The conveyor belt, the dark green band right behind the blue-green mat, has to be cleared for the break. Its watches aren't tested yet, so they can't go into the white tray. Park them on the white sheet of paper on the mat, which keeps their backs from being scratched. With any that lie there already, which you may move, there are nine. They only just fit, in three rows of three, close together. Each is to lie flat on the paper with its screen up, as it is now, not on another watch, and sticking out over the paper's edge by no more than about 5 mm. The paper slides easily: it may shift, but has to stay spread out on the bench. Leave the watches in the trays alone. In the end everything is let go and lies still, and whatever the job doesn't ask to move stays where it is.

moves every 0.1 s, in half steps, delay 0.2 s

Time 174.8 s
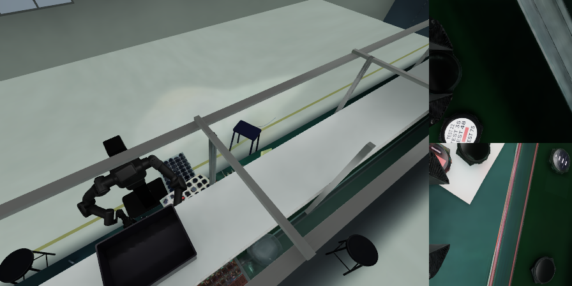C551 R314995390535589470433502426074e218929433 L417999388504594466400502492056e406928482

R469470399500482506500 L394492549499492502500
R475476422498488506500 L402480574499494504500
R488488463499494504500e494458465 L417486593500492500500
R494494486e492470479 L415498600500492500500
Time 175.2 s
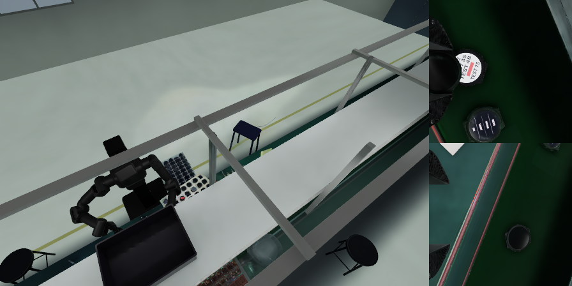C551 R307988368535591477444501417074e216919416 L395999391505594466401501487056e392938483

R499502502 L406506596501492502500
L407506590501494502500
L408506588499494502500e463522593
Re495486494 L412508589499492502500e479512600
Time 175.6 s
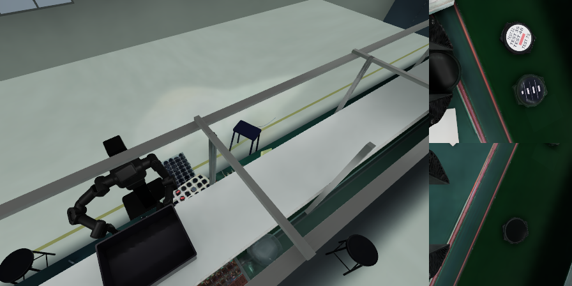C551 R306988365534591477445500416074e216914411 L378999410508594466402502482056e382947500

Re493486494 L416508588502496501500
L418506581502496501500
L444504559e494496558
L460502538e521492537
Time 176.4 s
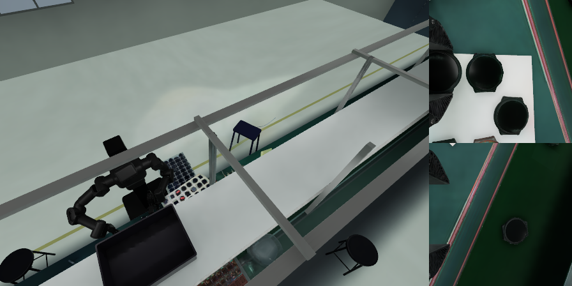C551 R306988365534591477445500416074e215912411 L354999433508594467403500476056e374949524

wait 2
L500504500
L494506498
L494514498
L496520499e520496502
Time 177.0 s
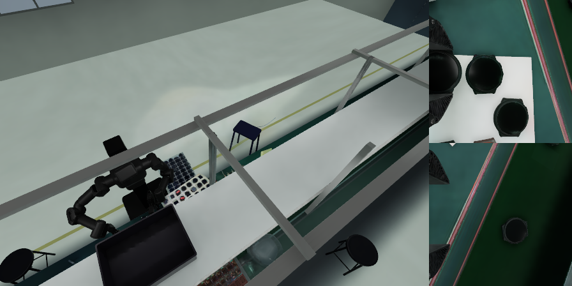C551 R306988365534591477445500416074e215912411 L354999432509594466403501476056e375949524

L498520499e523496500
L502516499
L499508496
L502504494
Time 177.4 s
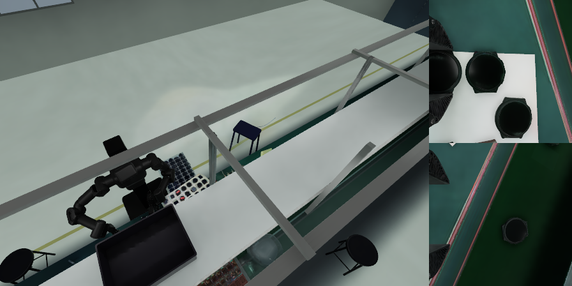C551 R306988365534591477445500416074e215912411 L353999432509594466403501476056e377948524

L502500494
hold
hold
hold
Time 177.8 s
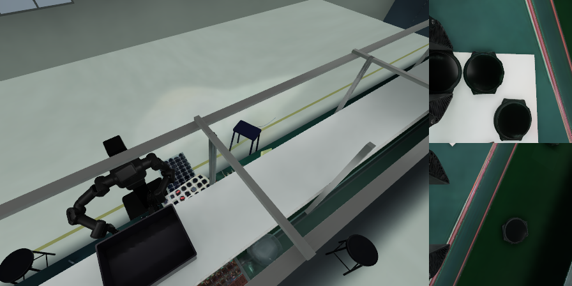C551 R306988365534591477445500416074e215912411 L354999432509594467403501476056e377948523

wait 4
L501502498
L501502496
hold
hold
R509504511500494500500 L500500500500500500514
R521508521502488501500 L500500500500500500512
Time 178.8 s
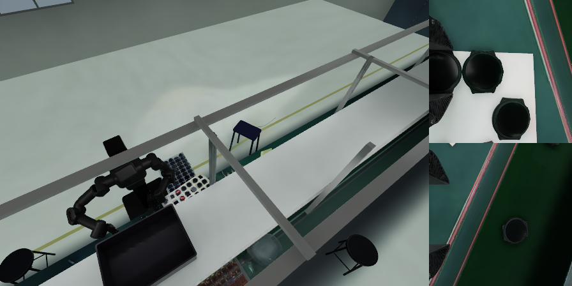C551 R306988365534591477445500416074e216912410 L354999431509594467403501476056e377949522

R548516549503474503500 L501492498500500500510
R571520571501464502500 L501486498
R591524589503456503500 L518486482500504500500
R594528594503452505500 L532490468500508500500
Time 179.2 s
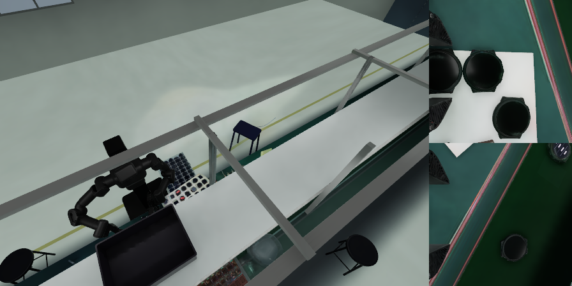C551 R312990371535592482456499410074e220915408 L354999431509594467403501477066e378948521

R599528597501450502500e579526463 L566492438499514498500e573482436
R597528597501452504500e586518460 L580492419499520498500e595468415
R588526590501454504500 L604492405500522494500
R583522580501456504500 L601492402499524498500
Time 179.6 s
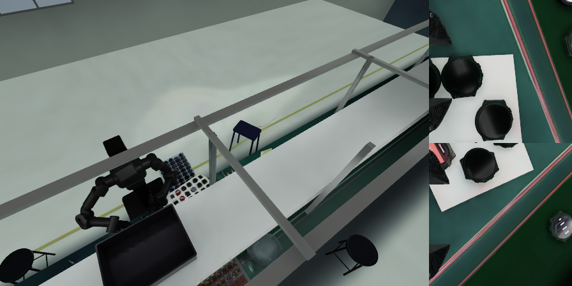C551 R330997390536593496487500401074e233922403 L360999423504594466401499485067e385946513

R557516556499470504500 L605494401499524496500
R538510536499482502500 L605494403499524496500e587416408
R515506515499492502500 L603498403499524496500e582402411
R505502506e509484484 L611502405500524494500
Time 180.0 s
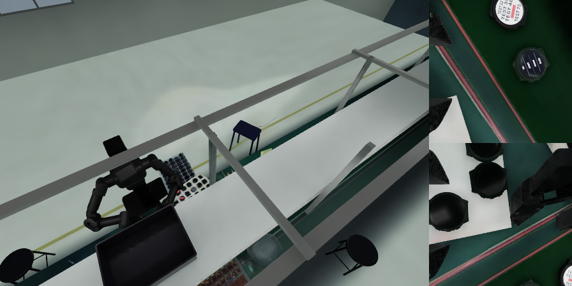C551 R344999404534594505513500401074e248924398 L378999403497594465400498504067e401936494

Re503480482 L587506423500520494500
R500500494 L574508438500516494500
L537508467501510498500
L523500486
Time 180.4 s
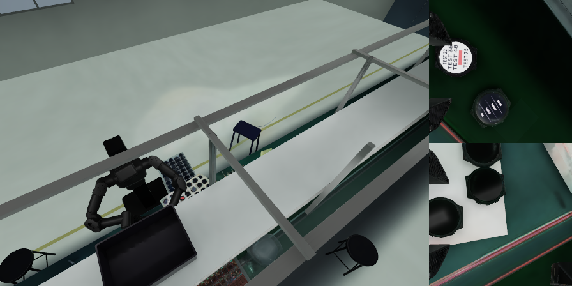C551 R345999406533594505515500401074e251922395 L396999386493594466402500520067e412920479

L505500497
Re501488490
Re501488490
R500498494
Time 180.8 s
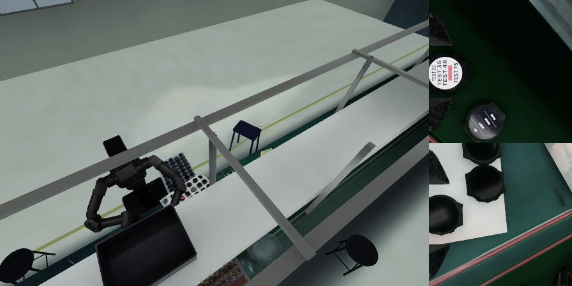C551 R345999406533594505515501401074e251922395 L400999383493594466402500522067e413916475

hold
hold
hold
hold
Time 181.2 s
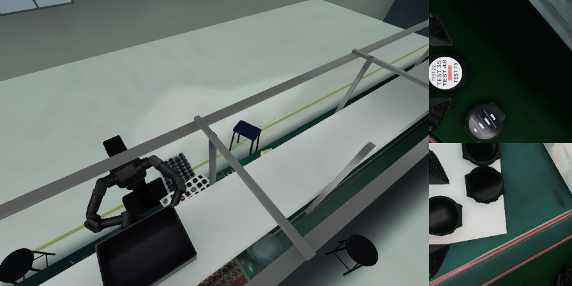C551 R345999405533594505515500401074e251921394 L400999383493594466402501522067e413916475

hold
hold
R499506502
R498510506
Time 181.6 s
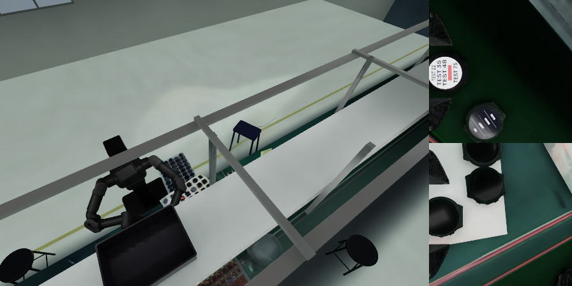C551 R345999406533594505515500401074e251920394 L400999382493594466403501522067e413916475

R498520506
R499528504
R498524506e501494496
R498516506e502492494
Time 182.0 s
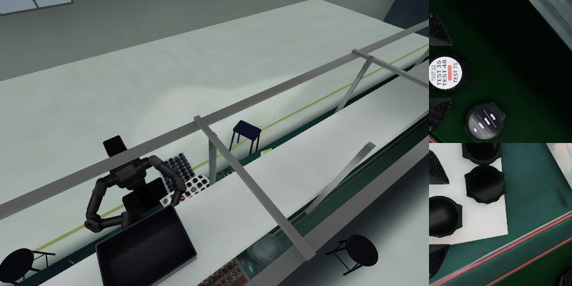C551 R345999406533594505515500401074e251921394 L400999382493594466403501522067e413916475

R499506498
hold
hold
hold
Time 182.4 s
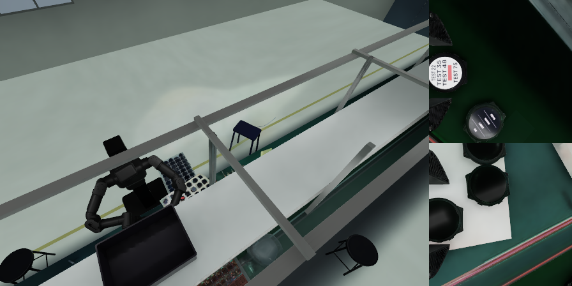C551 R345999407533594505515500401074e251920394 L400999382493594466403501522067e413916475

hold
hold
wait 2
R500500500500500500474
R500500500500500500474
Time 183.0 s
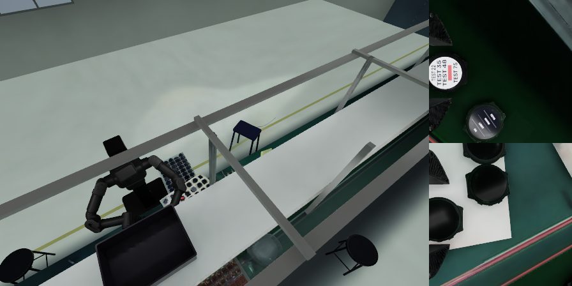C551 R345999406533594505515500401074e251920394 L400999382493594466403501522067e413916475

R500500500500500500480
R500500500500500500493
R500500500500500500494
R500500500500500500494
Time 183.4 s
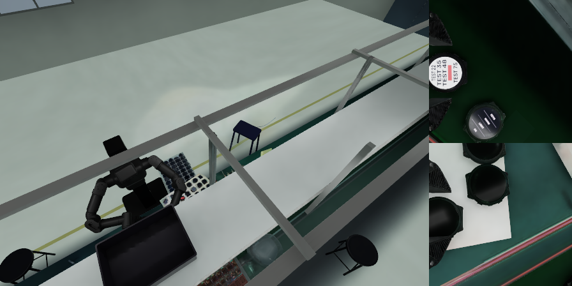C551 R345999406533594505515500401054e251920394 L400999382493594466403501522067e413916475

R500500500500500500494
R500500500500500500504
hold
R499480502
R499462504
R500468523501494498500
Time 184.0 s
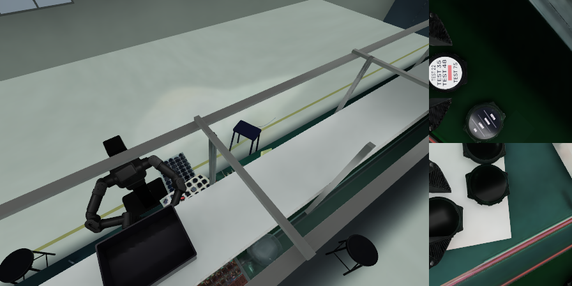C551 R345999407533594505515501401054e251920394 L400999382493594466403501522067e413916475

R496484543499486498500
R490498549500486500500
R491502545499488502500
R495502524499492502500e506492493
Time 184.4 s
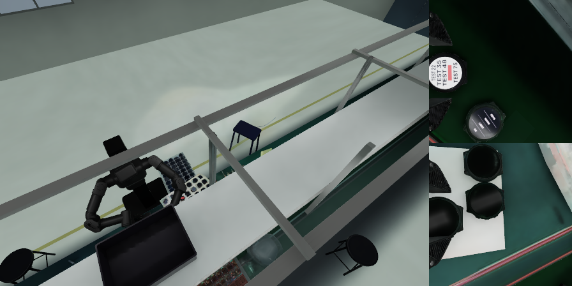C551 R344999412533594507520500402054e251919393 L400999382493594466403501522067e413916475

R500500515e505490491
hold
hold
hold
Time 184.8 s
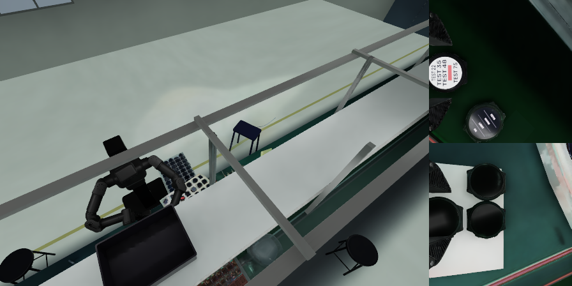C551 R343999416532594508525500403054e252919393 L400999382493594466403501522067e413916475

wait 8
R500504500 L499504496
R499508498 L496508493
R499518498 L493518494
R498524499 L495526494
R498522501 L498524499
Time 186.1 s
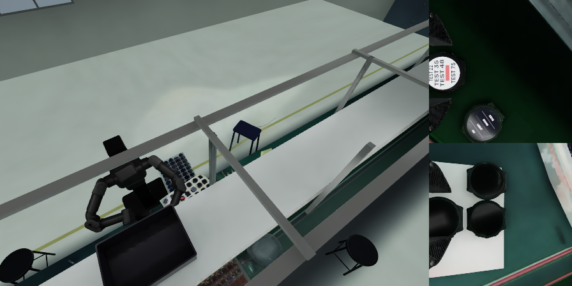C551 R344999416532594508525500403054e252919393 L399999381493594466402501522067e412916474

R497518503 L497516503
R499510504 L498508501
R499506504 L498504501
R501502504e502492494
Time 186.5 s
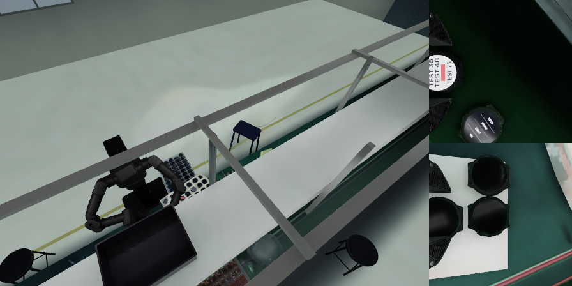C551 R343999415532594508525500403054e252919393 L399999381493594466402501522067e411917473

R501502504e502492494
hold
hold
hold
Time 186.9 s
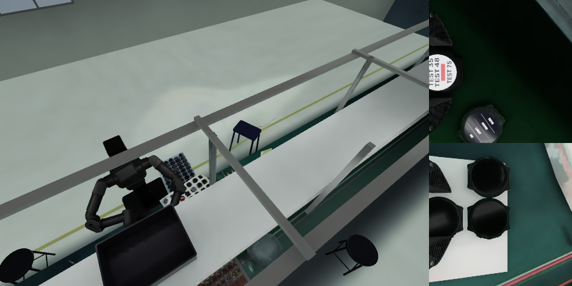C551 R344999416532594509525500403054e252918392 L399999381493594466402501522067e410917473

R498500499500500500514 L500500500500502500481
R500500500500500500514 L500500500500502500481
R499500502500500500511 L502500499501500498485
L502500501501500498494
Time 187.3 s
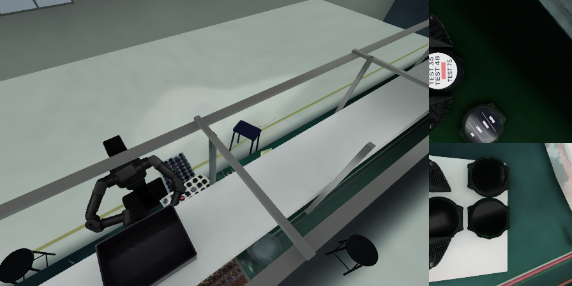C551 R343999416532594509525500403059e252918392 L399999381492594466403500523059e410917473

L500500500500500500494
L501500502500500500494
L502500501500500500504
R500486500 L502502501
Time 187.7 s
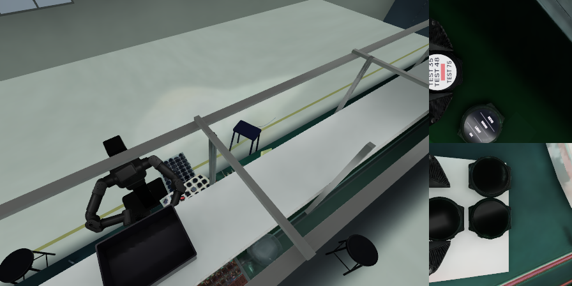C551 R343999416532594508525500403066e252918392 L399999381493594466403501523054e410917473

R500472500
R495478482498508499500 L499482502
R489490468498516499500 L499464504
R464496438500532500500 L480464513500510500500
R449496410502546501500 L464472525498520499500
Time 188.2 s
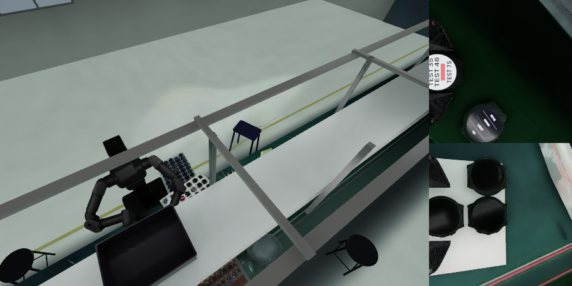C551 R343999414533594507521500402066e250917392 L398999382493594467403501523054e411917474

R437498386499556502505 L432476555500534500500
R436498382500560500505 L411474576500544500500
R432500381500562500500 L399484583500550500500
R429502378499562502500 L401492584500550500500
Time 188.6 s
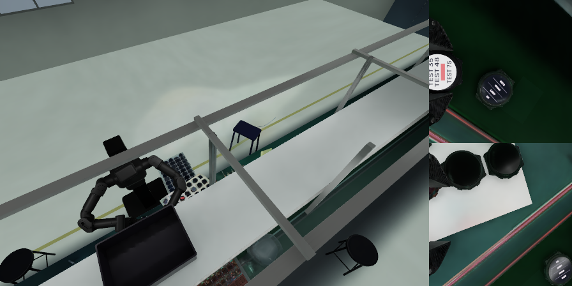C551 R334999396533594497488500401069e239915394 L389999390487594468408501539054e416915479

R431504380499562502500 L398498587500550500500
R431504378499562502500e470498518 L398498587500550500500
R430504382499562502500e478504519 L398498587500550500500
R432502383500562500500 L398496587500552500500e500500500
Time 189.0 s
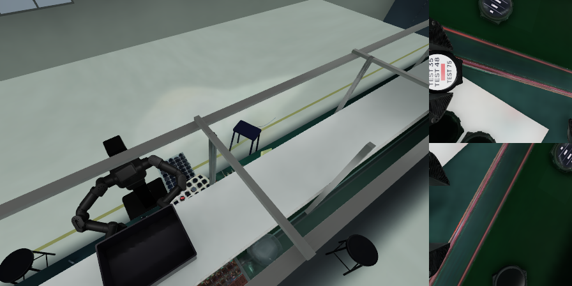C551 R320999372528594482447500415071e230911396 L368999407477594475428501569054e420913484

R432502383500560500500 L400502588500552500500e493504494
R431500378498562499500 L397508589502550501500
R432506381498562499500 L412506574501542502500
R435512386500560500500 L432500555499532502500
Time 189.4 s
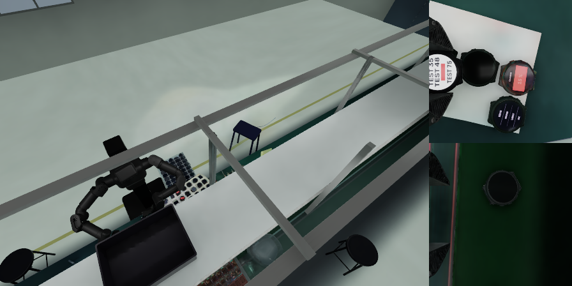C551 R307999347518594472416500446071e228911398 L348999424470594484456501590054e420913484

R440512391500558500500e541530495 L461500533500518500500
R447508395498554499500e550530492 L479498515500510500500
R465506427501540498500 L496498501
R477500450501526498500
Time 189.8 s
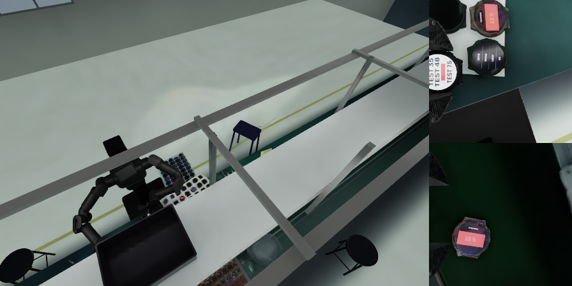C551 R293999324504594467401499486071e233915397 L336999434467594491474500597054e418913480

R493496475501512498500
R498498491
hold
hold
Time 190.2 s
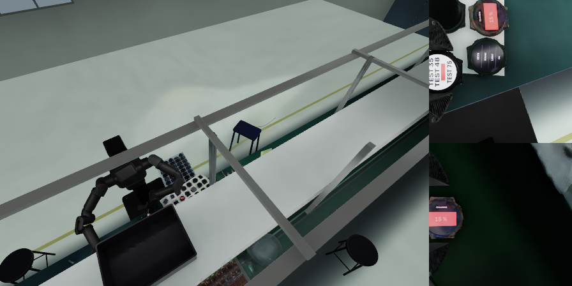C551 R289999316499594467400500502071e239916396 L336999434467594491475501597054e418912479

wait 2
R502506501 L500504500
R502510499500498500500 L501506498
R502518499 L501514498
R501526498 L499522498
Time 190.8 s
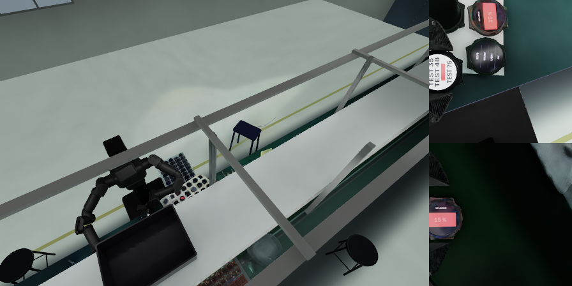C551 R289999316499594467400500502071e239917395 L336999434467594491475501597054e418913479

R500522500 L499522502
R500514500 L499516502
R499506498 L500508500
hold
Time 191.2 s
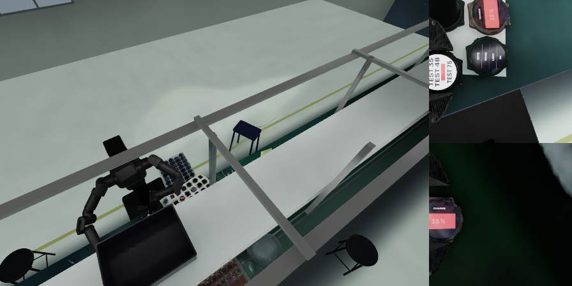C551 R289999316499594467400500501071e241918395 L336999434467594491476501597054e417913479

hold
hold
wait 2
L499500502500502500514
L498500506500502500508
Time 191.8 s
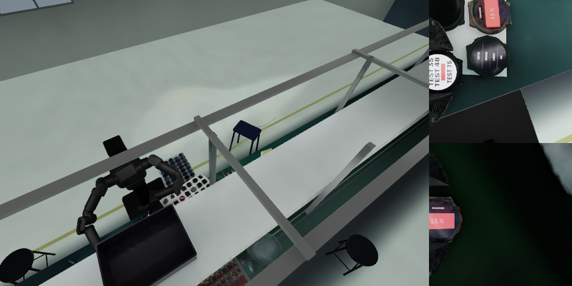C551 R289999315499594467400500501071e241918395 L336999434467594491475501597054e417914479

L498498506498500499506
L499498504496500499500
L501496502487500496500
L504494501479500494500
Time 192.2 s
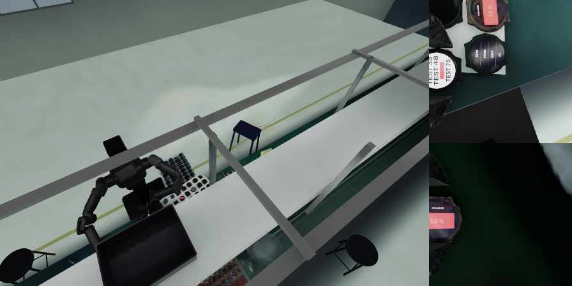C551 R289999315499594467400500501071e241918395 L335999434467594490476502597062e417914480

L501496513481500494500
L501496511483500495500
L500498506490500497500
L502500499
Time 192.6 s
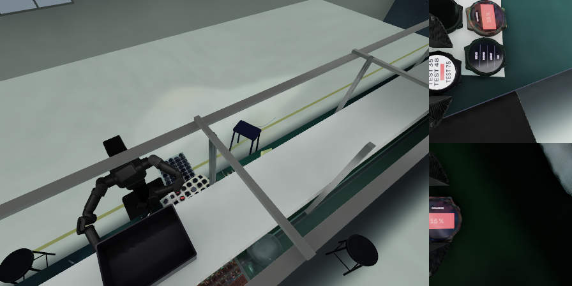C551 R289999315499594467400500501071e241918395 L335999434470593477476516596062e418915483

R500500500500500500478 L509500484
R500500500500500500479 L510500472
R500500500500500500484 L510498465
R500500500500500500494 L511496463
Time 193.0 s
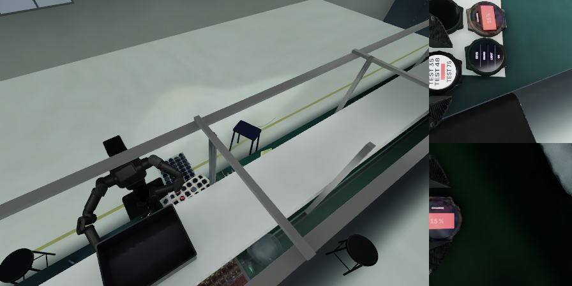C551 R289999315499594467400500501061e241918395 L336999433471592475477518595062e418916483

R501482502500500500494 L510498472
R503462503500500500494 L508498479
R512466522498498499504 L503498490
R523480544498494499500 L502498492
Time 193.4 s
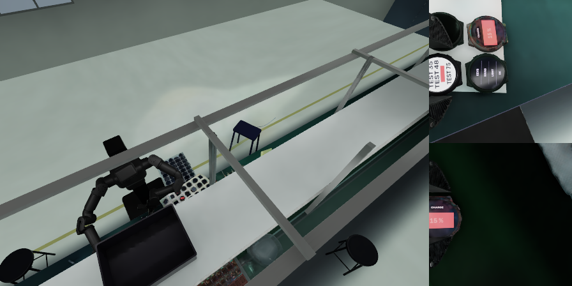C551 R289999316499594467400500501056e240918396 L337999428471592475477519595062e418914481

R540484584502492501500 L502498494498500499515
R551476604502490501500 L501498496498500499515
R560484617501488498500 L500488500498500499511
R559496621500488500500e483534543 L499478502
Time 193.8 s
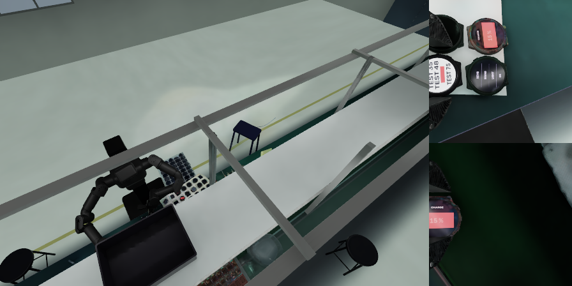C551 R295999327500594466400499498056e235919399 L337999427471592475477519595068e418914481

R560504625502488501500e496540543 L506476493
R566504625503488497500 L515482485499498502500
R563502622502488499500 L535490458503494505500
R563504627502488501500 L554496434506490508500
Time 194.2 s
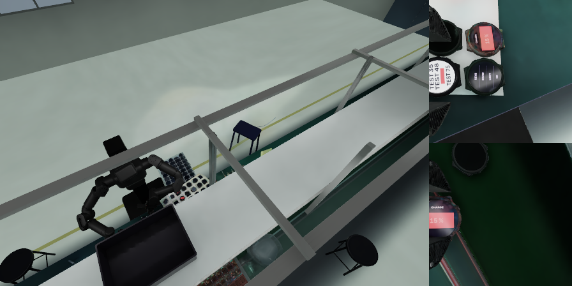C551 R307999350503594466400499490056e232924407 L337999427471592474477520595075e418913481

R565504627502488499500 L580498404504486507496
R565506627502488499500 L587500394505484510500e508488502
R561508620502490499500 L593500387505484510500e499498496
R562510618502490499500 L590504389505484510500
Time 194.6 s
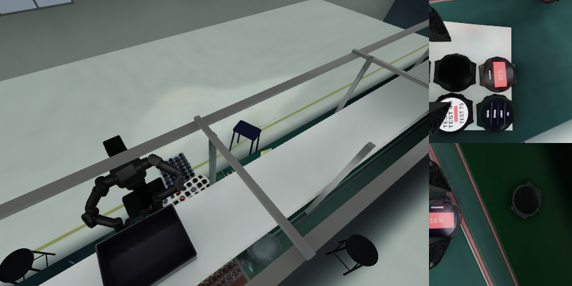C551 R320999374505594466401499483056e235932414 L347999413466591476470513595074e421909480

R545508588502492499500 L586506390505484512500
R531506565502492499500 L584504389503484511500
R513502529 L584508397504484509500
R504498507e503488474 L576510403504484509500e453520453
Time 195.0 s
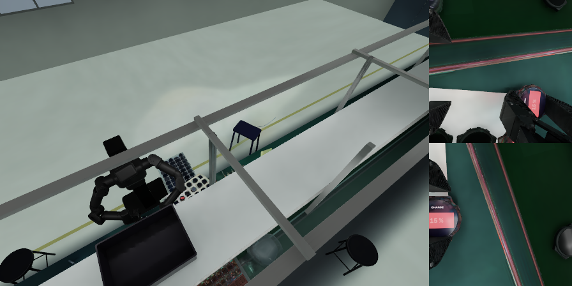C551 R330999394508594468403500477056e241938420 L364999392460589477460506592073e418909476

Re501490482 L555512431502488507500e459522463
R501496498 L533514458502492507500
L515510484
L508502494
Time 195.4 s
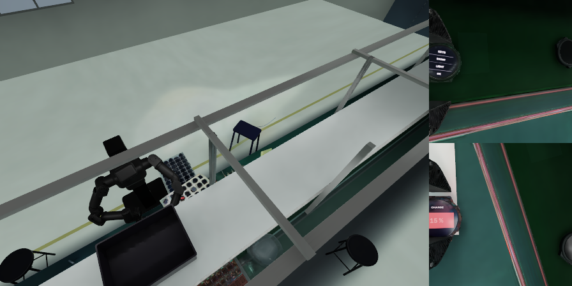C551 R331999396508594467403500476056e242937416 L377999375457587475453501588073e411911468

hold
hold
R501502502 L497502497
R503506505 L494506492500504500500
R503514505 L494516492
